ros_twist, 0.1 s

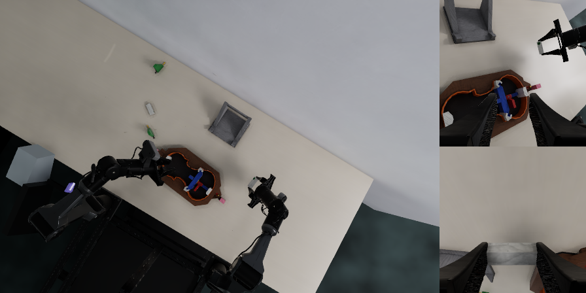R 419 -244 80, 18 45 -88, -98 12 -14, 52. L 314 91 274, 40 -62 -68, -39 -78 48, 37. Camera 399 -84 1314, 7 5 -100, 50 -86 -1

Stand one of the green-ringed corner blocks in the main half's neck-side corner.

right_twist: {linear: {x: -0.011, y: 0.092, z: 0.056}, angular: {x: 0.16, y: -0.15, z: 0.12}}
right_gripper: {position: 0.011}
left_twist: {linear: {x: 0.050, y: -0.091, z: -0.025}, angular: {x: -0.13, y: 0.14, z: 0.03}}
left_gripper: {position: 0.032}
